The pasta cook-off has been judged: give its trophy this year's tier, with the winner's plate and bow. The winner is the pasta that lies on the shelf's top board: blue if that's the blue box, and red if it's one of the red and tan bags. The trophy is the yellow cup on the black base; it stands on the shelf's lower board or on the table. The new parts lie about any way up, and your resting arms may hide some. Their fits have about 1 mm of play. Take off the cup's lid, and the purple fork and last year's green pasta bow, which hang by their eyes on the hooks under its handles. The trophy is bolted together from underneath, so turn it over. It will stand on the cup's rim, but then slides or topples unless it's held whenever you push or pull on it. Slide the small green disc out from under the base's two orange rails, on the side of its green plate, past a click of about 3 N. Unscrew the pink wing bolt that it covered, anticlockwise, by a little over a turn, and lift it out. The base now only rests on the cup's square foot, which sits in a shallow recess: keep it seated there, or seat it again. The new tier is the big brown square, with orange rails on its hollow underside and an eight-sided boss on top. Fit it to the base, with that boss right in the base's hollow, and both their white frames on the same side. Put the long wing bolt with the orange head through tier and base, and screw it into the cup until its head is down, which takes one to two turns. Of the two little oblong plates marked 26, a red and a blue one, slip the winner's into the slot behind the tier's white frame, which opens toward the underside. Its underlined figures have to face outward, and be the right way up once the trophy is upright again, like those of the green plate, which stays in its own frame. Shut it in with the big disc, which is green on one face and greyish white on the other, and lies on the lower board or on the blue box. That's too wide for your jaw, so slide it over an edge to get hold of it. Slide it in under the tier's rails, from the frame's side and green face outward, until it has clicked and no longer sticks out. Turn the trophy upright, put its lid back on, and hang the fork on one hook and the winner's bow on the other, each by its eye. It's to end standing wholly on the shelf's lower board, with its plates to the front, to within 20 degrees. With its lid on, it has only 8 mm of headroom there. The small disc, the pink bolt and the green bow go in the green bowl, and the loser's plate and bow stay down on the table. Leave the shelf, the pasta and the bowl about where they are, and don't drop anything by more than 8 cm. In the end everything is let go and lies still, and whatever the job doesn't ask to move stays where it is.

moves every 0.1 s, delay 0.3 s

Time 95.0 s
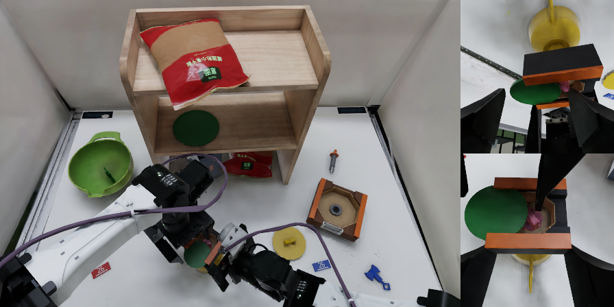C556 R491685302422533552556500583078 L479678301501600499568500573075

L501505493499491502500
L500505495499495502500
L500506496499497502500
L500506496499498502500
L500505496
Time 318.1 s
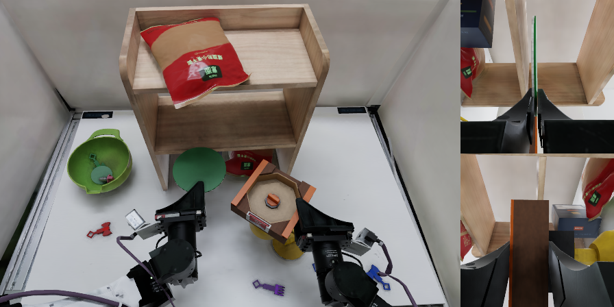C556 R541653321496501600501600500040 L483646324490499599497400499004

L522474445500525503496
L527482442500527503496
L528495442501529503496
L527505442501529502496
L523519451501525502496
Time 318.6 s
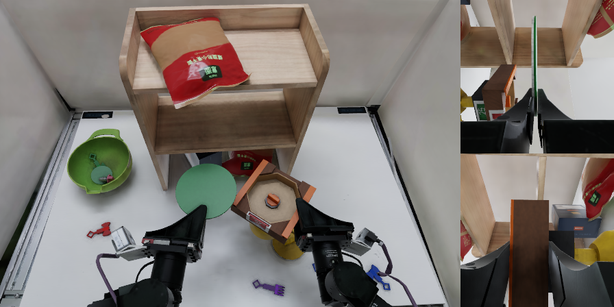C556 R541653321496501600501600500040 L488636304516498599496400499004

L520527458501521502496
L517521476501514500496
L516512490501510498496
L515502503501506496496
L514497509501504495496
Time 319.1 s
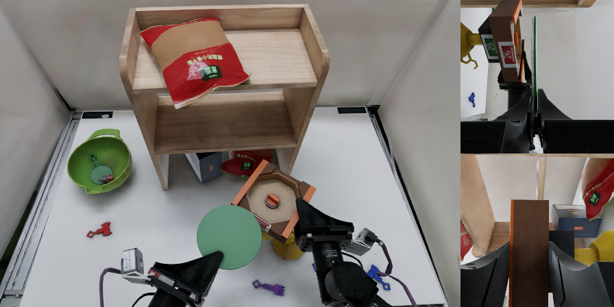C556 R541653321496501600501600500040 L496644286545500589499400500004

L510496510501503495496
L508495507501503494496
L505493502501503494496
L503491501501502495496
R498500499 L503490500501502496496
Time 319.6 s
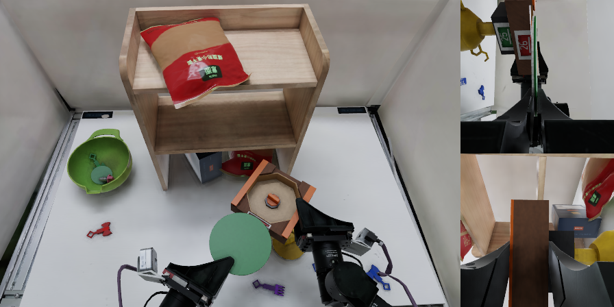C556 R542653321496501600501600499040 L501649288548501588502400500004

R498500499 L502490500501502497496
R498500499 L502490500501501497496
L501490500501501497496
L500490501501501497496
L500491501501500497496
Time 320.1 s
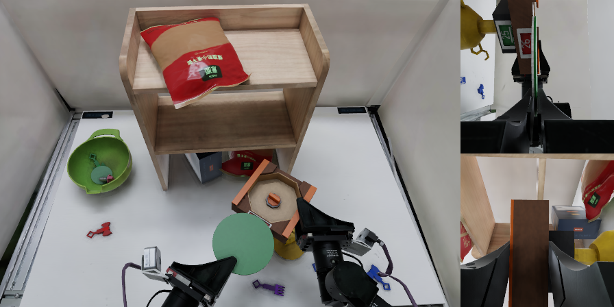C556 R542653321497501600501600499040 L502650288550500587500400500004

L500492501
L500493499
L500495499
L500496500
L500497500
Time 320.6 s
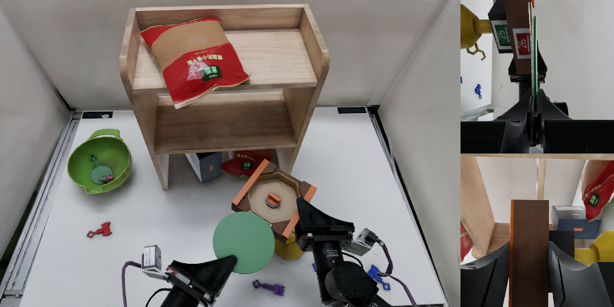C556 R542653321497501600501600499040 L502648288550498587498400499004

L500497499
L501497500
L501497500
L500497500
L500498500
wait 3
L503503502
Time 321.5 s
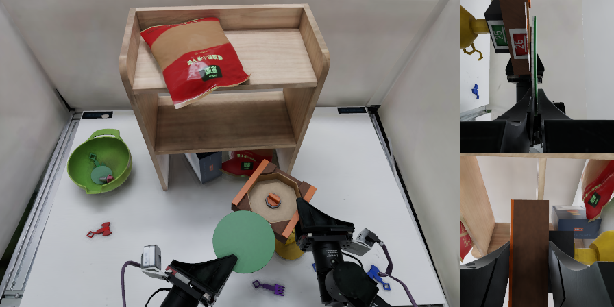C556 R542653321497501600501600500040 L502647288550497587497400499004

L505506505499500501496
L506508506
L505508507
L504508505
L504507504
L502505502
L501505502
L503505505
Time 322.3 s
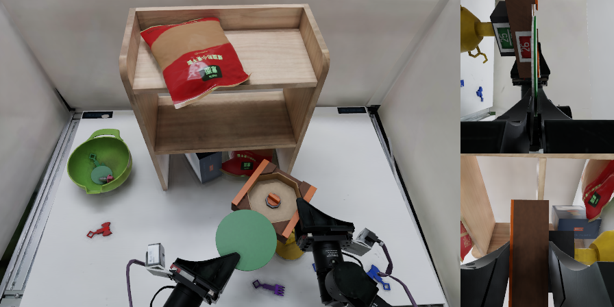C556 R542653321497500600501600500040 L503649290549499587499400499004

L505506509
L508506512
L510504512
L511503511
L510503511
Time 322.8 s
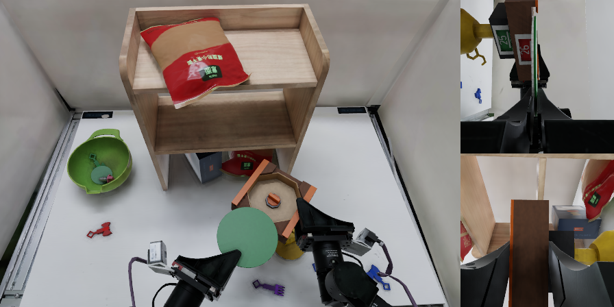C556 R542653321497501600501600500040 L504650292548498588499400499004

L511503513
L512503515
L514502516
L514502516
L509502511
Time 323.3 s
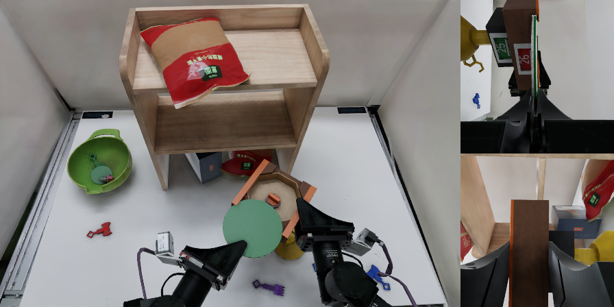C556 R542653321497501600501600500040 L508650297548498588499400499004

L508502510
L507503510
L508502511
L506502508
L505502507
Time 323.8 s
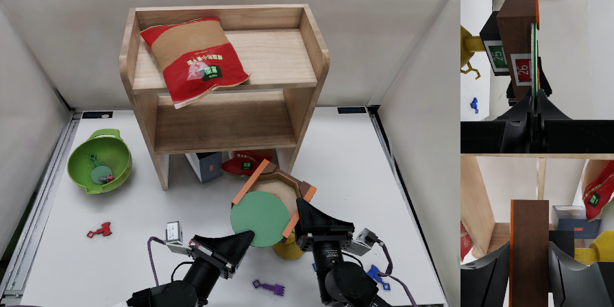C556 R542653321497501600501600500040 L511650302549499587499400499004

L505502507
L506502509
L507502510
L505502508
L503502506
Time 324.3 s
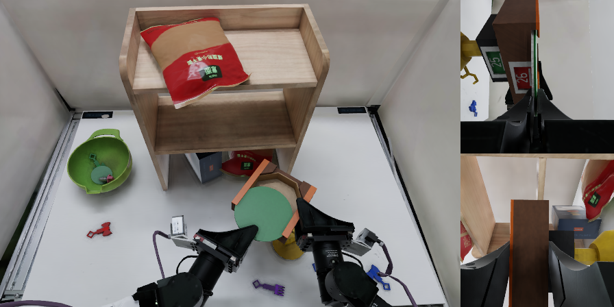C556 R542653321497500600501600500040 L513650305549499587499400499004

L502503503
L501502503
L501503503
L501502503
L500502502
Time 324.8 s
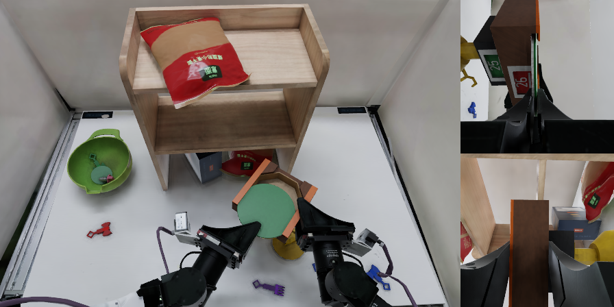C556 R542653321498500600501600500040 L514650306549499587499400499004

L500502501
L500502500
L500502500
L500502500
L499502500
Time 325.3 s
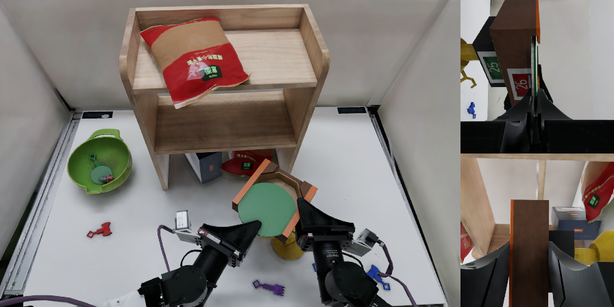C556 R542653321498501600501600499040 L515650307550499587498400499004

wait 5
L499502500500500501514
L499502500500500501512
L499502500500500501511
R503500501
R505500501500503500490 L500502499
R505500501500503500490 L500502499
R505500501500503500490 L493502490
R504500501 L487502480
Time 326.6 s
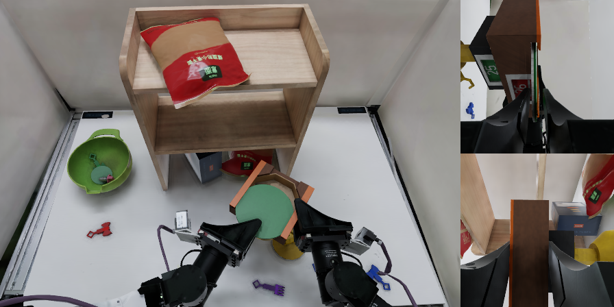C556 R541653321494501600502600499040 L514650307550499587497400500016

R504500501 L481501473501500504500
R503500501 L478500471501500506500
R502500501 L480500478502500511500
L481504484502500517500
L483508485504502526500
L485511484505503533500
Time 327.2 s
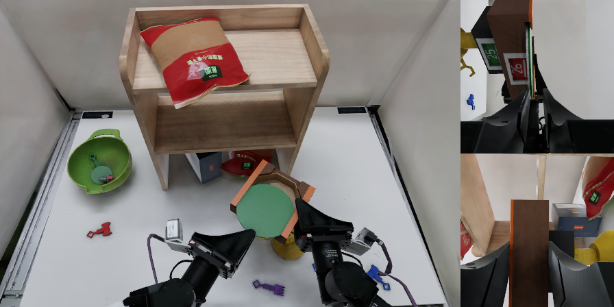C556 R541653321496500600501600500040 L509647299552498586498400499016

L488510484507507544500
L490507484508510551500
L492510486509514559500
L492519487509518564500
L493528489508522567500
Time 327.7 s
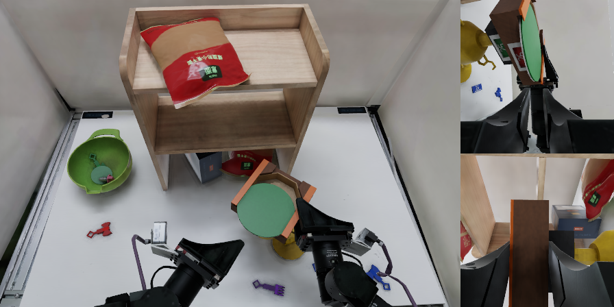C556 R542653321497501600501600499040 L504645295553509584524403495016

L492531492506525568500
L494532498505527567500
L494528502503529564500
L498525504501529556500
L500518505500528547500
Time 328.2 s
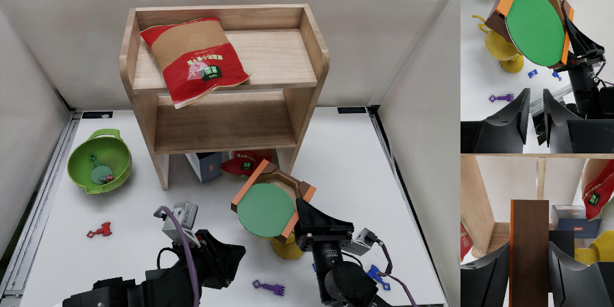C556 R542653321497501600501600499040 L505645293553542574579444475016

L505515506499525538500
L509514508498522532500
L505509505499515521500
L500504502500510513500
L495500498501506506500
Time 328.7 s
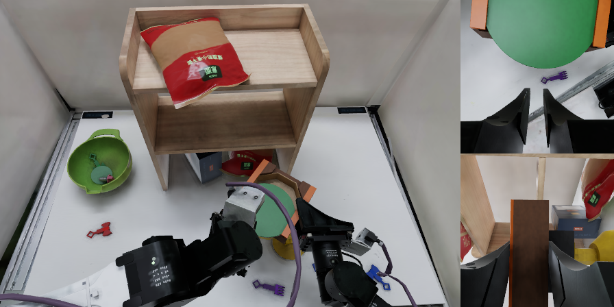C556 R542653321497501600501600499040 L509652297541570559586491451016

L496495499501503503500
L499494500
L499493500
L501494501
L500496501
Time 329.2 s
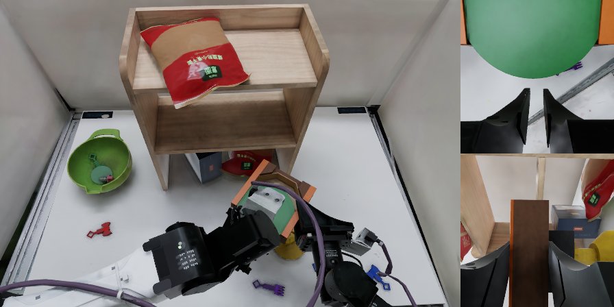C556 R542653321497501600502600499040 L509654298537575554583499444016

L500498501
hold
hold
hold
L504499506501500499484
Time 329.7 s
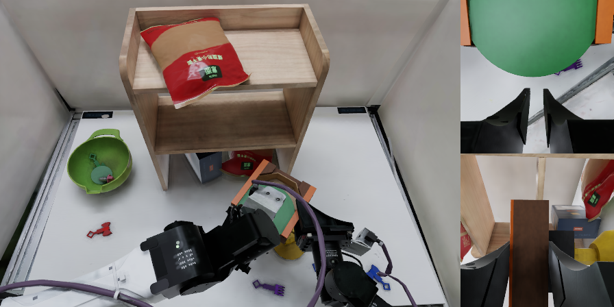C556 R542653321497501600502600499040 L509653298538575554582500443016

L508499511500500499484
L511499516500500499491
L515501518
L515504516
L515504514
L512502510
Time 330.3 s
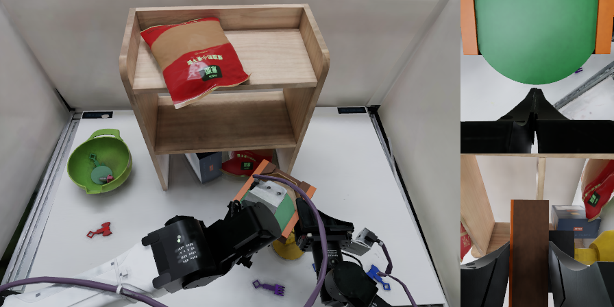C556 R542653321497501600502600499040 L511652302537574556583500444000

L511501511
L510501510
L511501511
L511502512
L511502511
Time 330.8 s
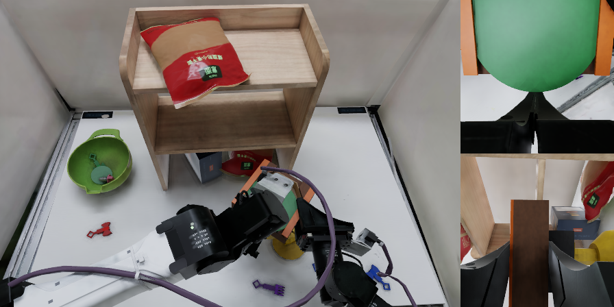C556 R542653321497501600502600499040 L514652305537575555582500443000

L511501511
L510502509
L509502506
L507502505
L507502505
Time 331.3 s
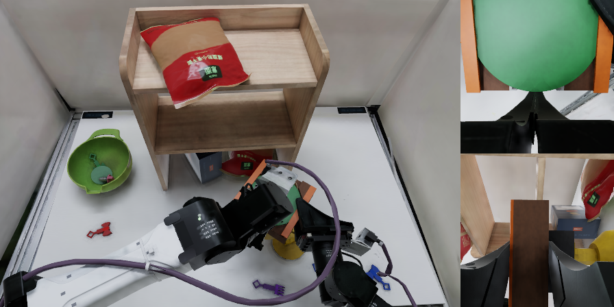C556 R542653321497501600502600499040 L516652308537575555583500444000

L507502505
L507502505
L507502504
L506501504
L505499504
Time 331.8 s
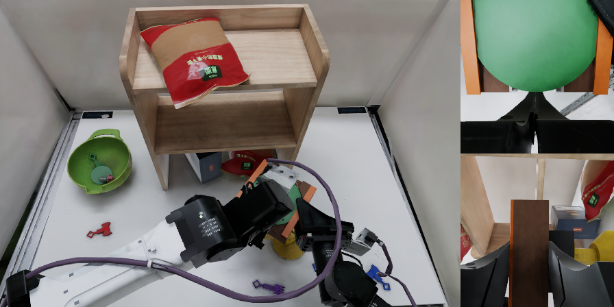C556 R542653321497501600502600499040 L516652308537576554582500443000

R498499499 L505498503
R498498499 L504497503
R498498499 L504497503
R498498499 L504497503
R498498499 L503497503
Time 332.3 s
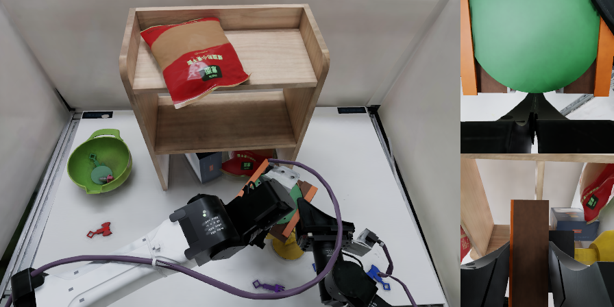C556 R543653321499501600502600499040 L517653309537576553582500443000

R498499499 L503497502
R498499499 L503497502
R497499499 L503497502
R497499499 L502497502
R497499499 L502498502
R497499499 L502498502
R497499499 L502498502
R497499499 L502498501
R497499499 L502498501
R497499499 L502498501
R497499499 L502498501
R497499499 L502498501
R497499499 L502498501
R497499499 L495498493501500499540
R498499499 L489498484501500499540
R497499499 L485498477502500499540
L480498469501500500540
L480494469502501502540
R505502503500503499490 L483492468502502503540
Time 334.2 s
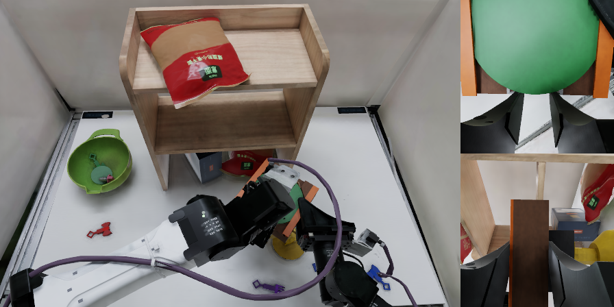C556 R542653321497501600501600499040 L516653308539574555582499443030

R499497513496502498490 L485491466502505504540
R491494522492500497490 L486492462502506504540
R476492533485493496490 L484493456504510508540
R465493539479488496490 L486498447505516512540
R459502535474482497490 L482510445509522524538
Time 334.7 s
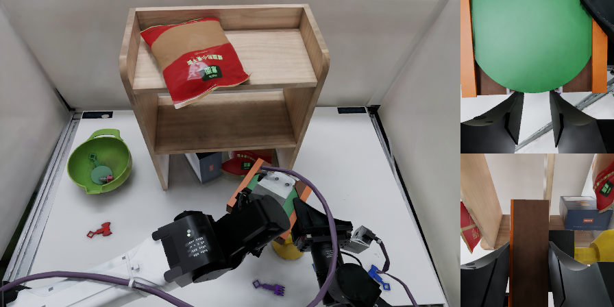C556 R537648321489498599497600501040 L513647306538566565585504447031

R460509529472479498490 L466519459515520535518
R465519519470477500490 L457526470522522545513
R469530513469476499490 L451531477526524553500
R475546502467475498490 L450533483528527560500
R479555493466474498490 L449532490529527563500
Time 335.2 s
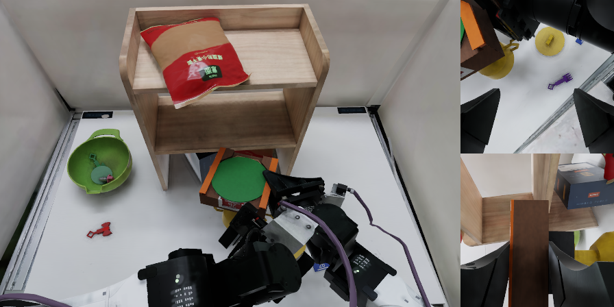C556 R519643334464523590504597476040 L519641290548559565570518431088

R488556485470477498490 L452530496529527565500
R495553481475481498490 L455533499529527568500
R502544481482486498490 L459533500528527571500
R506538482487490498490 L461531501528527572500
R509531488490495497490 L463527503526526573500
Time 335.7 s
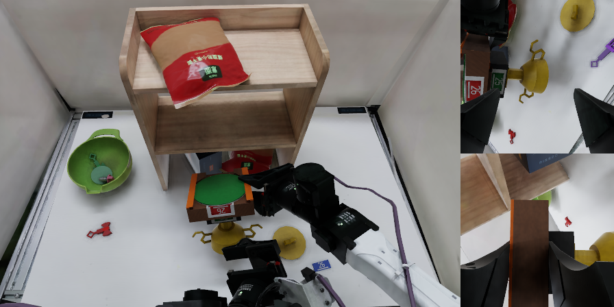C556 R509657333440550563516584448040 L514646286540558571534563430088

R511530492492499496490 L464524505526526574500
R512527497494501495490 L466521507524525575500
R513526499494503495490 L468521508523524576500
R514525501494504494490 L469519511521522576500
R514525501495504494490 L470518514519521576500
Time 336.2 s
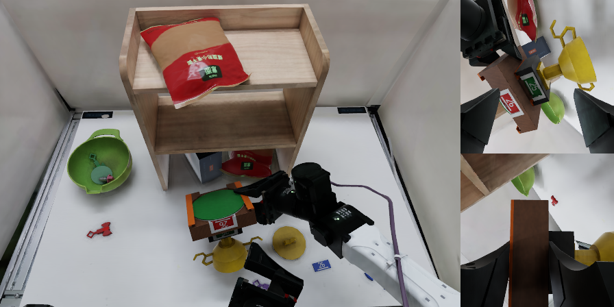C556 R507661328431553549521579443040 L512656287524556579463581454088

R513523501495504495490 L469515519515516572500
R510518500496503495490 L468512522512511567500
R506511500497502496490 L465507528508503555500
R503504501 L463502530506499546500
R501500502 L467496519503499536500
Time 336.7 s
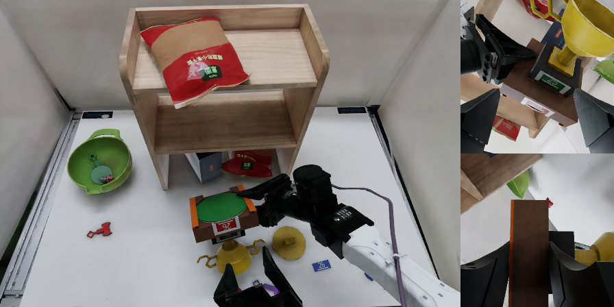C556 R509667328433557548522577440040 L512663292508551586415548479088

R500498502 L472492508502500529500
R499497502 L476492499501502525500
R499496502 L477494496501502523500
R499495501 L477495496501502523500
R499495501 L476495495501502523500
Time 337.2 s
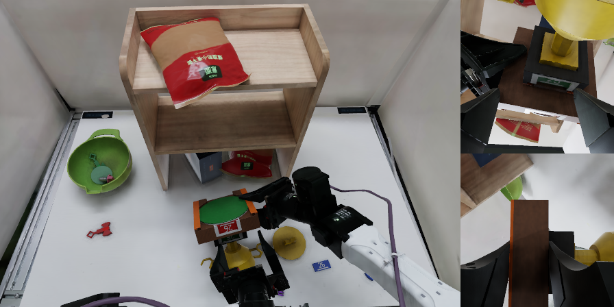C556 R510669328436560548524575438040 L508664301495549587408531477088

R499495501 L477496495501502522500
R499495501 L478497496500501520500
R498495501 L480498497500500518500
R498495501 L482499497499500515500
R499496501 L485500497499500513500
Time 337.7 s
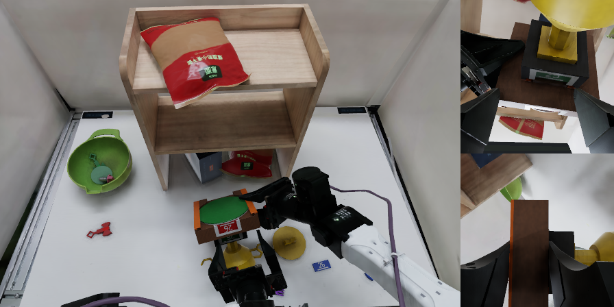C556 R510669328436560547524575438040 L507663301492547588406525478088

R499498500 L488501498499500510500
L490501499499500508500
L492501499499500506500
L494501500499500504500
L497500500
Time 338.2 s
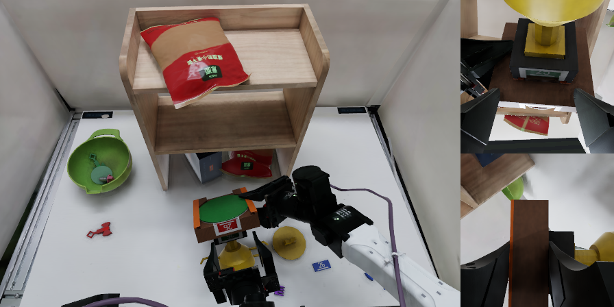C556 R510668328435559548524575438040 L504663300488546588404516479088

hold
hold
hold
hold
L500501502500499500500
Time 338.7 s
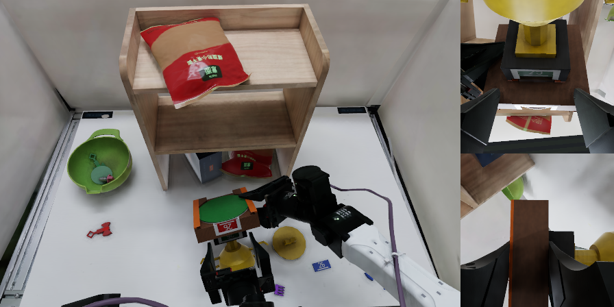C556 R510668328435559548524575438040 L502663300486546588403511479088

L500503505499498501500
L500504507
L500506508
L500507510
L500509511
L500510511
L501509511
L502508511
L502507512
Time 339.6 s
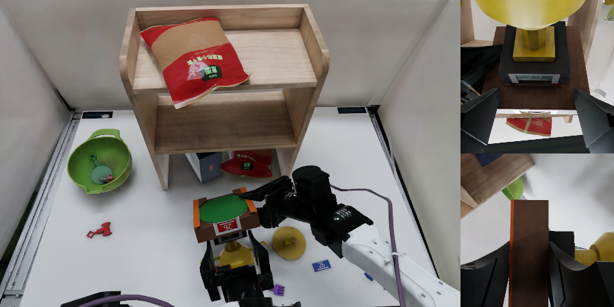C556 R510668328435559548524575438040 L502665302485546587403510478088

L501506511
L501506511
L501505511
L501504511
L501504512
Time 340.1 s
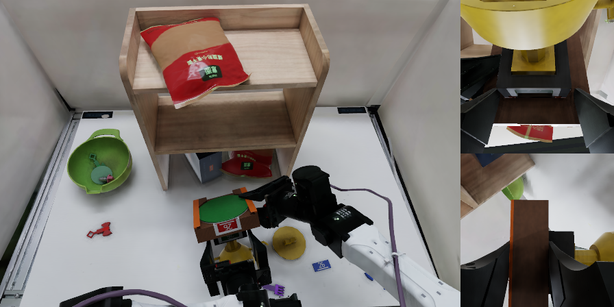C556 R510668328435559548524575438040 L501667305484547587403508478088

L501503511
L501501509
L502499507500499497500
L502498505500499497500
L501497504500499497500
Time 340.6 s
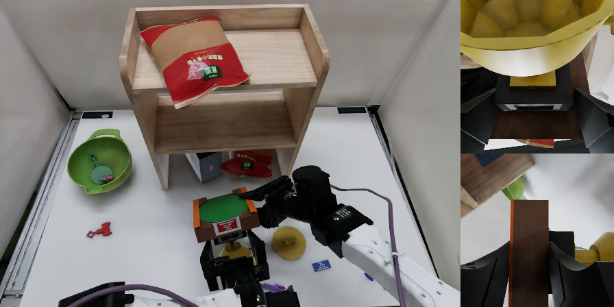C556 R510668328435559548524575439040 L501670308484547587403507478088

L501497504500499497500
L501497504500499497500
L501497504
L502497502
L503497501
L503497500
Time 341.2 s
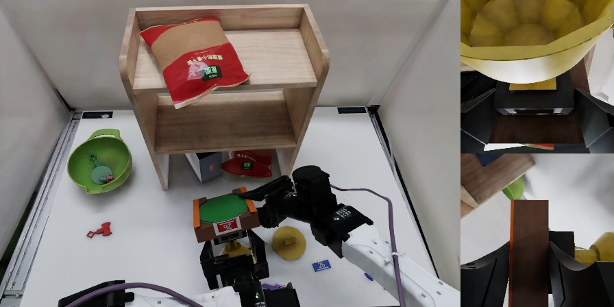C556 R510668328435559548524575439040 L501670308483547587403507477088

L502497500
L502497500
L502497500
L502498500
L501500500
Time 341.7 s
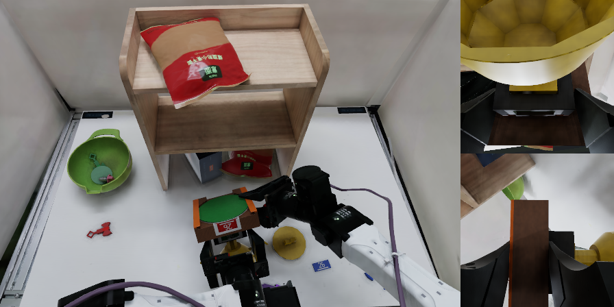C556 R510668328435559548524575439040 L501670309483547587403508477088

hold
hold
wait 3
L499501500500500500460
L499501500500500500460
L500501500500500500460
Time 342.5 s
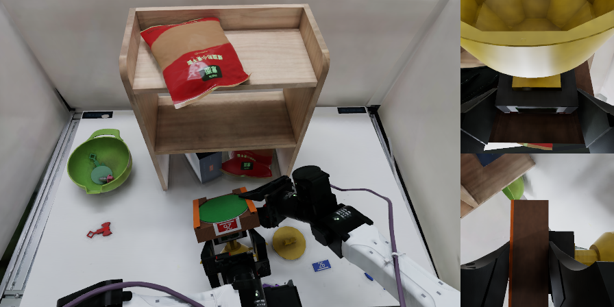C556 R510668328435559548524575439040 L501669309484547587403510477088

L501501499500500500460
L500501499500500500460
L500501499500500500460
hold
hold
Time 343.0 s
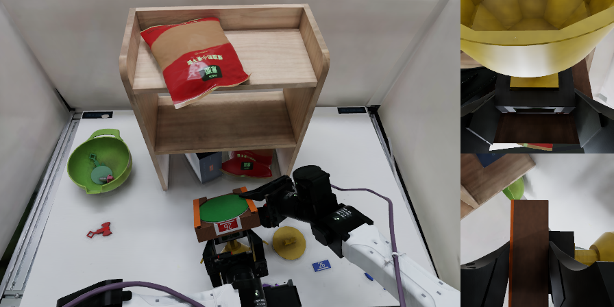C556 R510668328435559548523575439040 L501669309484547587403509477078

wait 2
R500500500500500500532
R500500500500500500532
R500500500500500500531
R504506500 L500496501503500501490
R504509500499501496500 L500495502504500501490
R504509500499501496500 L499495502504500501490
R504509499499501496500 L499495502504500501490
R504508500499501497500 L499495502504500501490
